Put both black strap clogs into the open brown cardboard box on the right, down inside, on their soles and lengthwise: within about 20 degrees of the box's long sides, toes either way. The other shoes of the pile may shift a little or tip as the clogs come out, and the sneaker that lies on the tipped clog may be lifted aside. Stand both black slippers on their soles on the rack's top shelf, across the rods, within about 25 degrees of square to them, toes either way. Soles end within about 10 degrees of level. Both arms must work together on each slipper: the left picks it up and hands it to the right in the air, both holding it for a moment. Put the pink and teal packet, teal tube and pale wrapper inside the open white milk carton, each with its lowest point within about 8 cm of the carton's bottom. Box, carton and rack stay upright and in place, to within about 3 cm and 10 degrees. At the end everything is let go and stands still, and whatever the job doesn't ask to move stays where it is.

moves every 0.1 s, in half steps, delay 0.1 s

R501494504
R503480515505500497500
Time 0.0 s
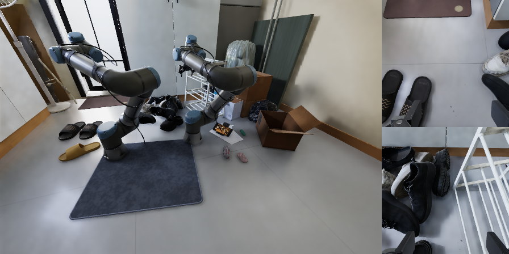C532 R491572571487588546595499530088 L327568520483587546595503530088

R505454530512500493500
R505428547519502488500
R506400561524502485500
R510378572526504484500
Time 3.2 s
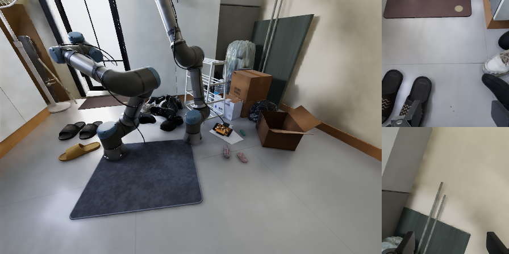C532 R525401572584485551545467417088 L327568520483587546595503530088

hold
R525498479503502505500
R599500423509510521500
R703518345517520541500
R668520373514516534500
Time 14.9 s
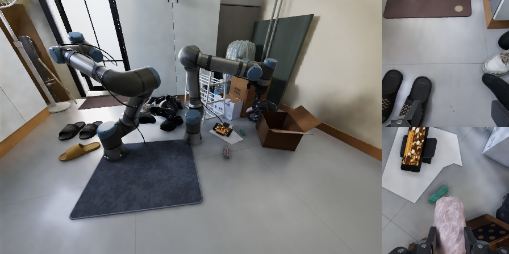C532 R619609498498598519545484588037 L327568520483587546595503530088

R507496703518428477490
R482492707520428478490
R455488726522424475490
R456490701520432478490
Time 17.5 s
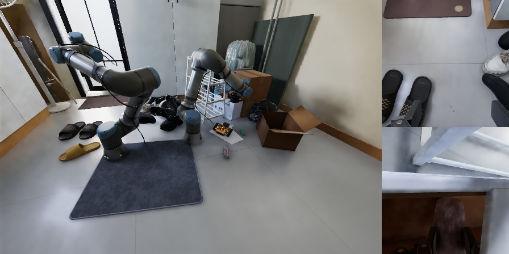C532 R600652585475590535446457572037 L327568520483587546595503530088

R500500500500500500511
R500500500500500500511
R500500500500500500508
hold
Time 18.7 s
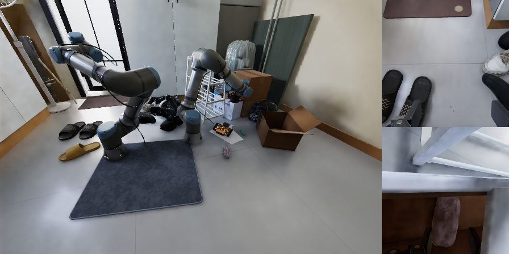C532 R600652585475590535446457572048 L327568520483587546595503530088

R503418505
R503398505
R503378505
R501380504
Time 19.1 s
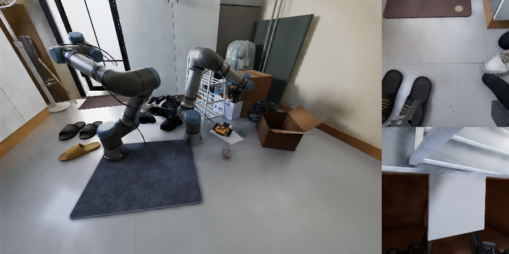C532 R601638586475590535446457573048 L327568520483587546595503530088

R494388480503504505508
R488398456508510510508
R478412427515520516507
R474418418518524519500
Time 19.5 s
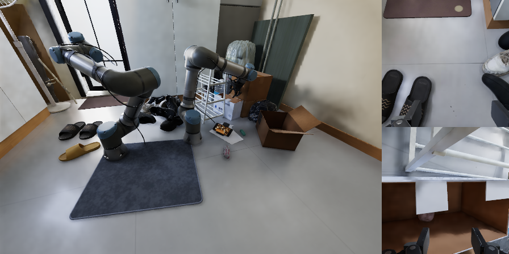C532 R600618581473588539451453573056 L327568520483587546595503530088

R466430416522528522500
R468432420522528520500
R465438430524528518500
R466440434523528516500
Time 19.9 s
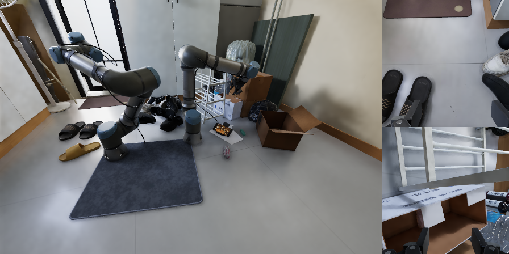C532 R595606568470580553468440573056 L327568520483587546595503530088

R468446445523530514500
R471448450524530512500
R478460464520526509500
R482470471517520508500
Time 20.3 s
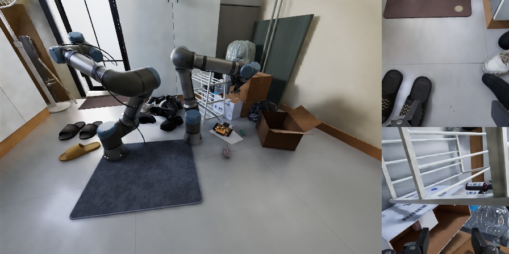C532 R589595556476566571490426566056 L327568520483587546595503530088

R491486488509512504500
R495494495504504501500
hold
hold
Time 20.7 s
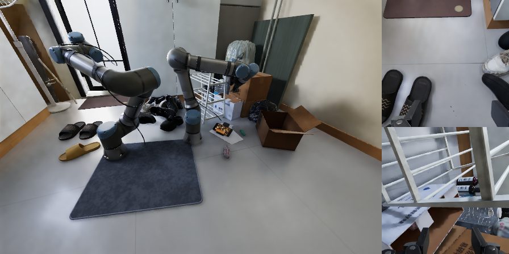C532 R587592554480562576496422562056 L327568520483587546595503530088

R509508490499504504500
R535530465494516515500
R569564424490534533500
R596598383486552550500
R604624346485566562500
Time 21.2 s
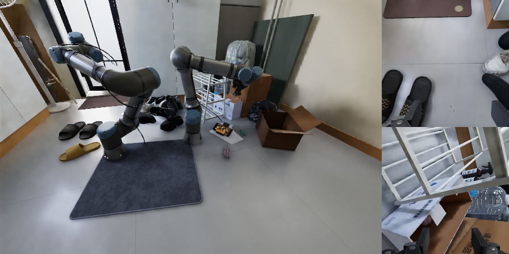C532 R595599545482562576514425565056 L327568520483587546595503530088

R599642318487574573500
R579654299490578578500
R553656295491580580500
R526650303494576577500
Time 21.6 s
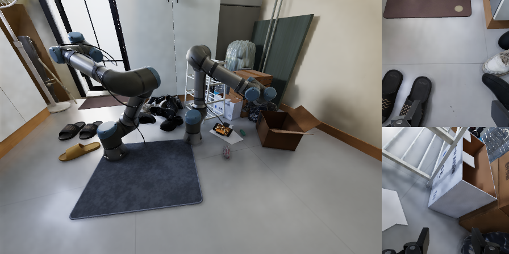C532 R612624512490562578571450549056 L327568520483587546595503530088

R503636322497570571500
R488616351502558562500
R479590390503546548500
R483556434503528530500
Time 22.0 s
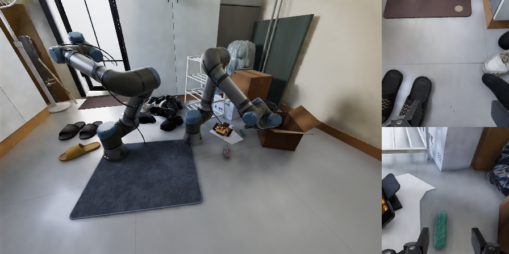C532 R613647481497560580598488513056 L327568520483587546595503530088

R490526471501512513500
R497506493
hold
hold
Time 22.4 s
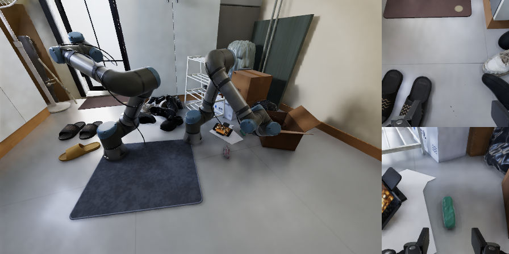C532 R612652475498559581600497504056 L327568520483587546595503530088

hold
R500512510
R502538535
R502572568
R499588592
R492582593
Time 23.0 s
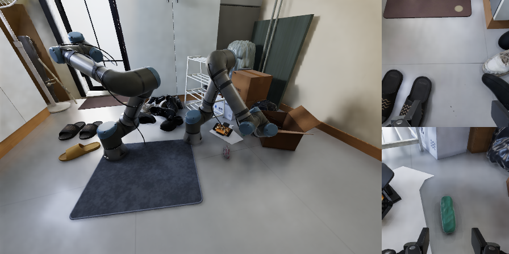C532 R612658480498559580600497504056 L327568520483587546595503530088

R492556568
R494526534
R498508510
hold
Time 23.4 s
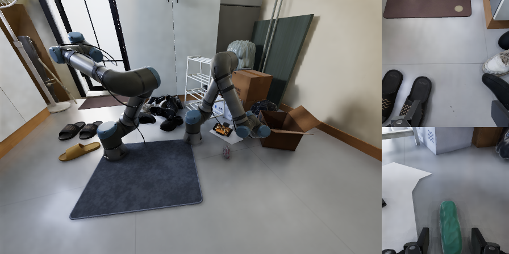C532 R611669493498559581600497504056 L327568520483587546595503530088

hold
hold
R498500501500500500460
R500500502500500500460
R500500502500500500460
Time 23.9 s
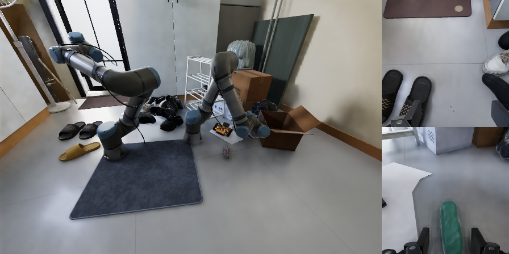C532 R611669493498559581600497504056 L327568520483587546595503530088

R500500500500500500461
R500500500500500500475
R500500500500500500475
R500500500500500500475
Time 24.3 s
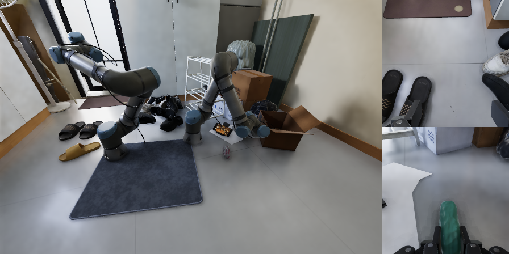C532 R611670493498559581600497504026 L327568520483587546595503530088

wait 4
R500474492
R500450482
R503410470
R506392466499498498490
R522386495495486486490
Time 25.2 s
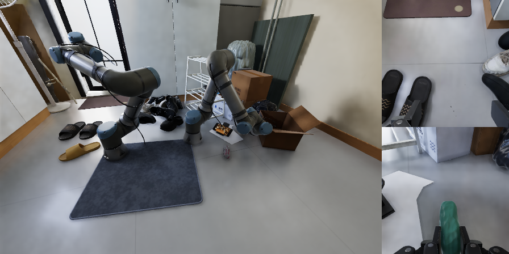C532 R611659490498559581600498504025 L327568520483587546595503530088

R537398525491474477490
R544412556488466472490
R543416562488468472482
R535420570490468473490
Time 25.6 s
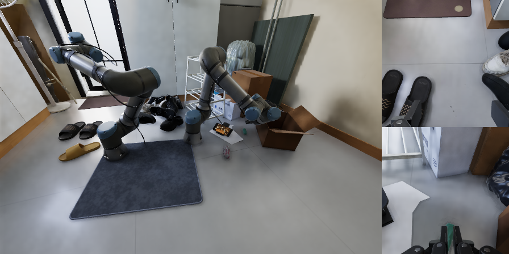C532 R617641495494564577597486520005 L327568520483587546595503530088

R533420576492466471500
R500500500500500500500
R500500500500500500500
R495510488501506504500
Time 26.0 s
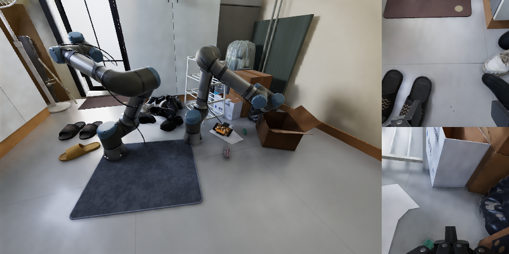C532 R621633502491567574592477532000 L327568520483587546595503530088

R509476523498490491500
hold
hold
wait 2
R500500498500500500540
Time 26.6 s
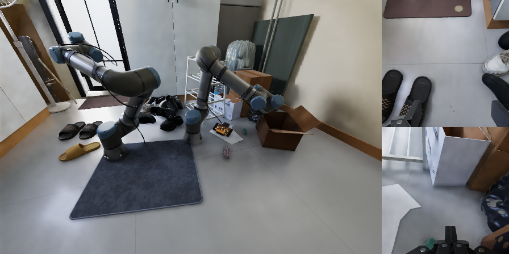C532 R621632503491567574591476533000 L327568520483587546595503530088

R500500498500500500540
R500500500500500500540
R500500500500500500536
R500500500500500500523
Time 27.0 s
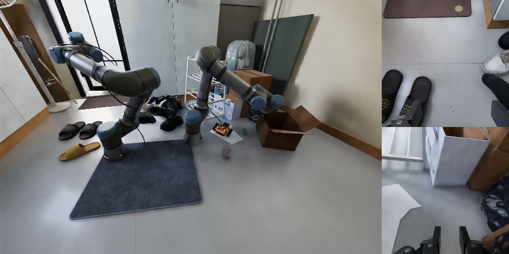C532 R621632503491567574591476533033 L327568520483587546595503530088

R500500500500500500510
hold
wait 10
R498514483501508504500
R489548444505532515500
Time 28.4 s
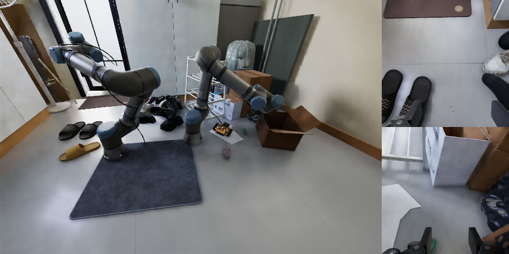C532 R621632503492567574592476532049 L327568520483587546595503530088

R475586397512558528500
R459604379516576535500
R454596390519572531500
R461566429513554522500
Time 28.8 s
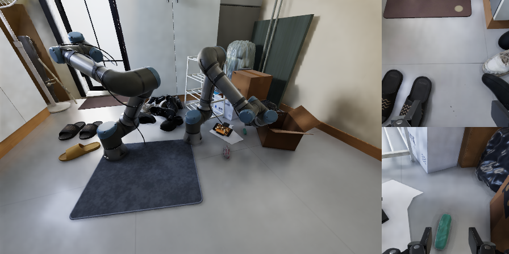C532 R617644488505562578599488503049 L327568520483587546595503530088

R481530467508526510500
R496508493501506504500
hold
hold
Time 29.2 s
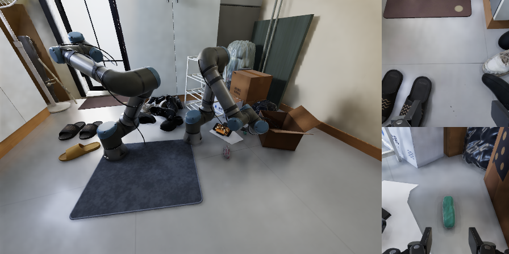C532 R612652480517559579598498480049 L327568520483587546595503530088

hold
hold
R504512509
R513538534
R522570565
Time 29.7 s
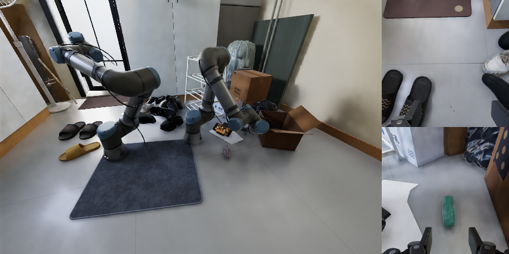C532 R613654480517559579598499480049 L327568520483587546595503530088

R522586589
R514580590
R506556569
R500526535
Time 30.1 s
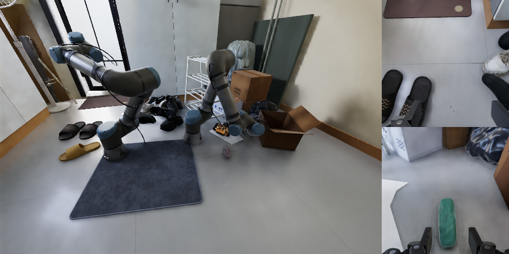C532 R616667495517559579598499480049 L327568520483587546595503530088

R500506510
hold
hold
hold
R500500500500500498460
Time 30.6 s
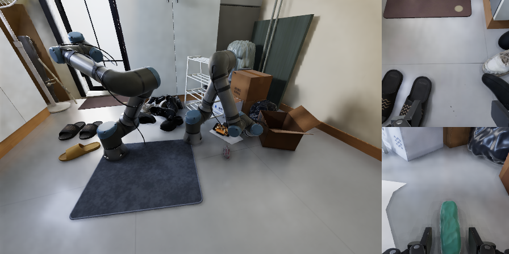C532 R616670497516559579598499480049 L327568520483587546595503530088

R500500500500500498460
R500500500500500500460
R500500500500500500467
R500500500500500500475
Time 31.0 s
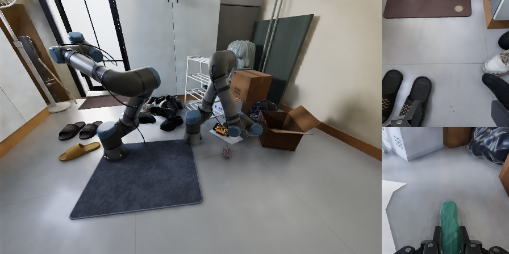C532 R616669497517559579598498480025 L327568520483587546595503530088

R500500500500498500475
R500500500500500500475
hold
hold
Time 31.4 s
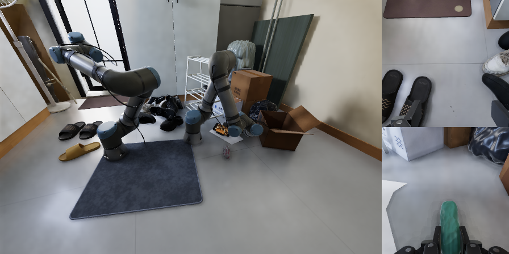C532 R616669497517559579598498481025 L327568520483587546595503530088

hold
hold
R498478491
R495454485
R496416472
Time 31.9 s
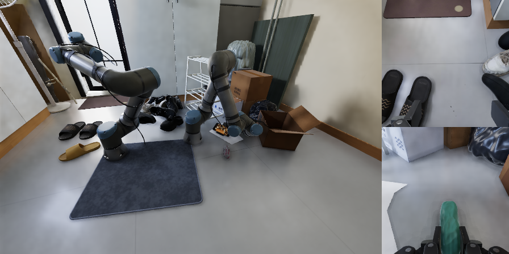C532 R616668497517559579598499480025 L327568520483587546595503530088

R497396469500498498490
R513388489496486491490
R527394517494474482490
R536402546493466478490
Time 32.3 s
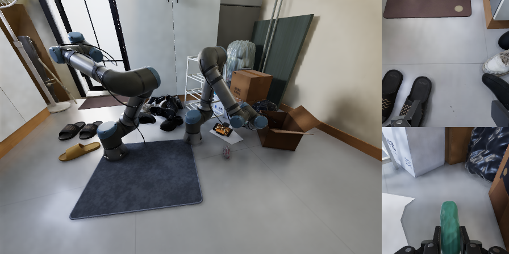C532 R617650493515559579599496485025 L327568520483587546595503530088

R533404551493464476490
R529404560495464476490
R525404561495464476490
R519404568495466476490
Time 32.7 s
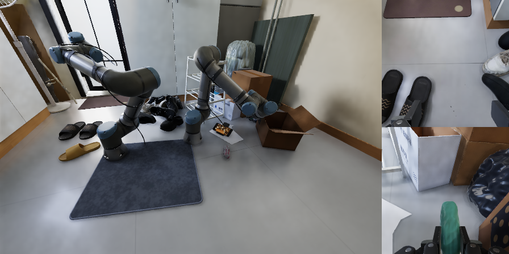C532 R622632503506560579598481508025 L327568520483587546595503530088

R514402571495466476490
R505402575497466477490
R500404576497466477490
R497422565498472481490
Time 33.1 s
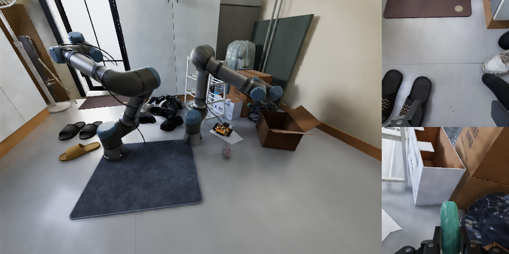C532 R624615516497562578590468529025 L327568520483587546595503530088

R496436552500478484490
R498466526500490492490
R499484512
hold
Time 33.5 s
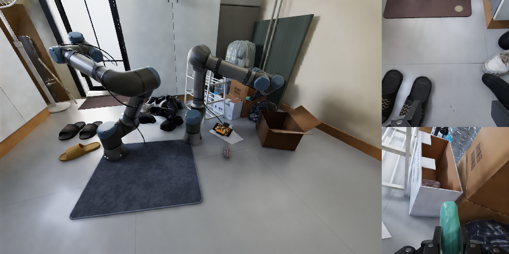C532 R624605524493563578583460539025 L327568520483587546595503530088

hold
hold
R497502512499494496490
R491510539494478484490
R483520578487458468490
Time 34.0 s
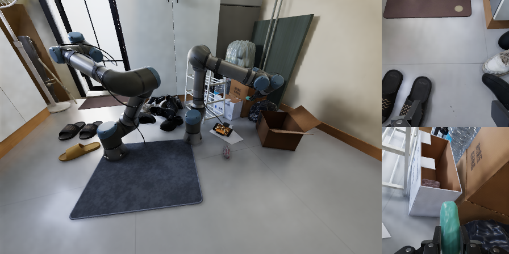C532 R624605525493563577581459541025 L327568520483587546595503530088

R473528615482436453490
R462532643483422442490
R451530663483412434490
R442524673486408429490
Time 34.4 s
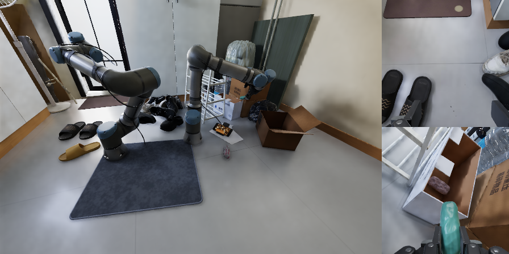C532 R618609546485574565544445572025 L327568520483587546595503530088

R434518675488408427490
R428512664493414435490
R429506643495426443490
R438502613498442456490
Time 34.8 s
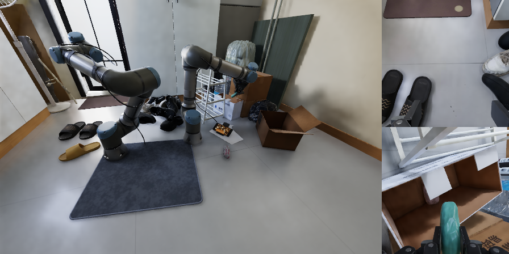C532 R607612577488585552474447581025 L327568520483587546595503530088

R458500572501464471490
R480500530501484488490
R494502507
hold
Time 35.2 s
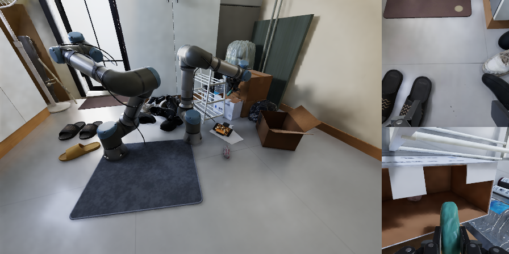C532 R600612589491586549449453572025 L327568520483587546595503530088

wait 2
R509550498495498505490
R517662490482494514490
R514762477470490524490
R498748473472490524490
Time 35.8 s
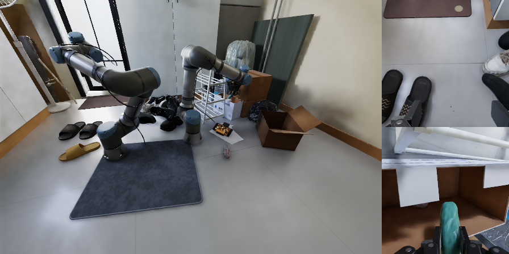C532 R601622588488588546450454573025 L327568520483587546595503530088

R494634482484494515490
R495538495
hold
hold
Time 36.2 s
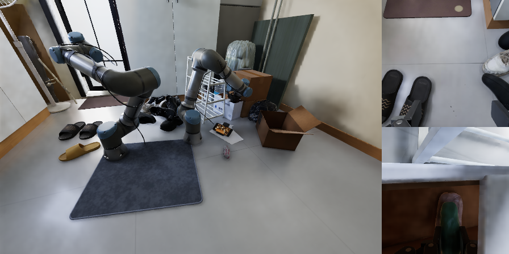C532 R601653585476591534451458577025 L327568520483587546595503530088

hold
R500500500500500500514
R500500500500500500511
R500500500500500500511
R500500500500500500506
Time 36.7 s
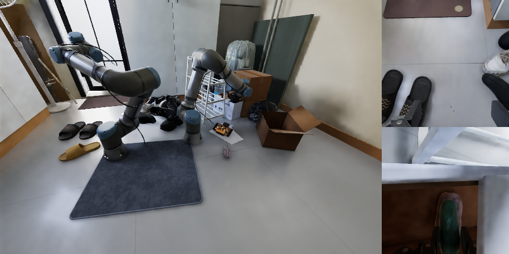C532 R601653585476591534451458577034 L327568520483587546595503530088

hold
hold
hold
hold
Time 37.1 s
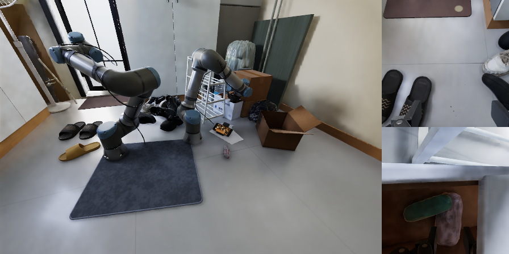C532 R601653585476591534451458577036 L327568520483587546595503530088

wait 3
R502474500
R503448503
R505404505
R503384505
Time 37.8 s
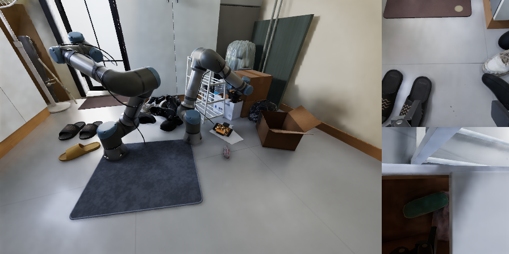C532 R601649585476591534451458577036 L327568520483587546595503530088

R503366503500500498536
R502366500502500499536
R502378467508504500536
R499390436516506502523
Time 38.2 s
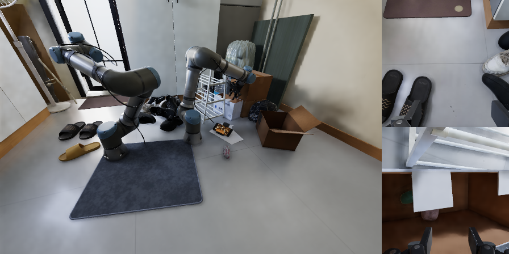C532 R602624585476591535451458576056 L327568520483587546595503530088

R495404406522510501510
R490408405525510500500
R482412403528512496500
R477412404529512492500
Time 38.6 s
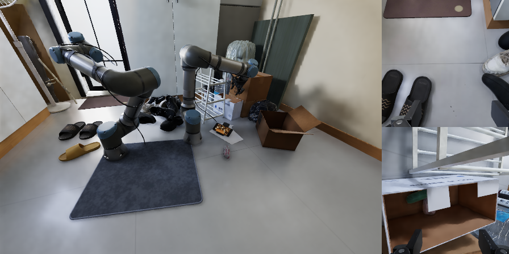C532 R601606570479585548455448573072 L327568520483587546595503530088

R471412405531514489500
R467414406532516485500
R463420415533520481500
R463428423532522479500
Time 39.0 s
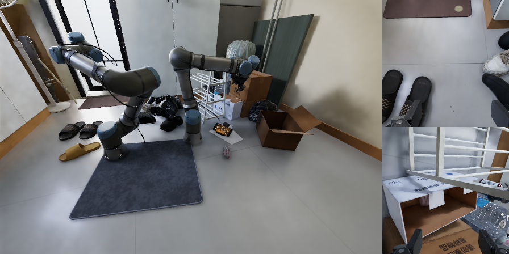C532 R595590553490575565457437565072 L327568520483587546595503530088

R470446444527518480500
R477460458521516482500
R488482481511508490500
R496492491503504495500
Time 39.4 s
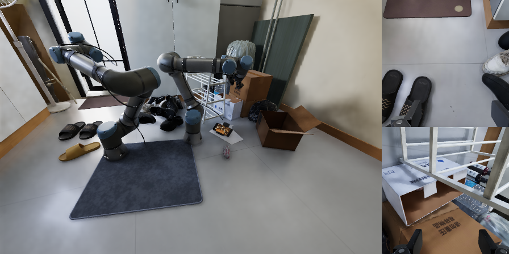C532 R590581544504565576456433560072 L327568520483587546595503530088

hold
hold
hold
R506506491499504504500
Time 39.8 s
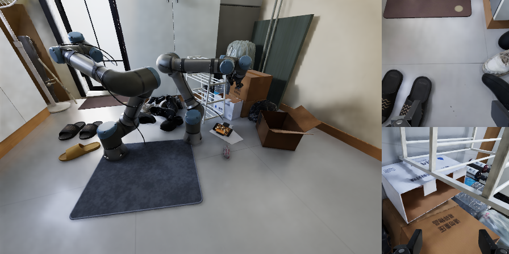C532 R590580542507564577456433560072 L327568520483587546595503530088

R525520465497512512500
R551542422496526524500
R573566375493538537500
R580586334492550550500
R575602298494558558500
